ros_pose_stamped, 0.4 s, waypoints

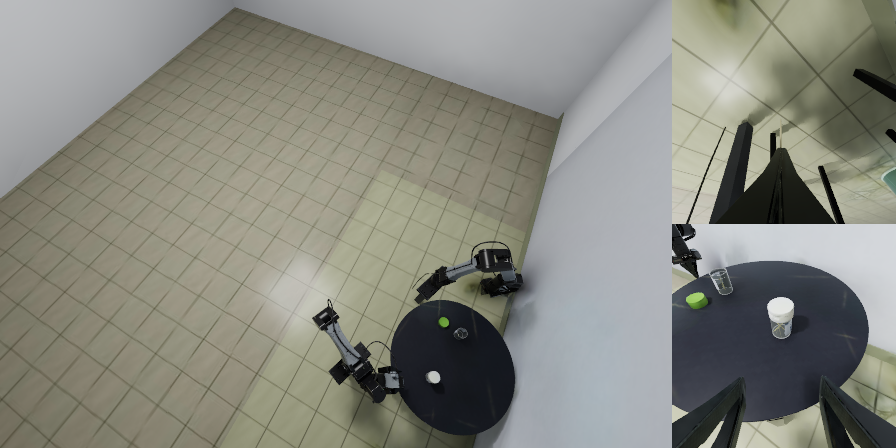R 195 -199 528, 54 70 -46, 79 -61 1, 60. L 212 492 340, 1 -20 -98, 91 -41 9, 0. Camera 40 -434 2056, -36 30 -88, 65 76 0
right_pose: {position: {x: 0.1947, y: -0.1990, z: 0.5278}, orientation: {x: -0.765, y: -0.380, z: -0.468, w: 0.228}}
right_gripper: {position: 0.0601}
left_pose: {position: {x: 0.2120, y: 0.4916, z: 0.3403}, orientation: {x: 0.840, y: 0.534, z: -0.049, w: 0.087}}
left_gripper: {position: 0.0000}

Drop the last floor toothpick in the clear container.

right_pose: {position: {x: 0.1948, y: -0.1990, z: 0.5280}, orientation: {x: -0.765, y: -0.380, z: -0.468, w: 0.228}}
right_gripper: {position: 0.0605}
left_pose: {position: {x: 0.2357, y: 0.3881, z: 0.4726}, orientation: {x: 0.777, y: 0.599, z: -0.109, w: 0.162}}
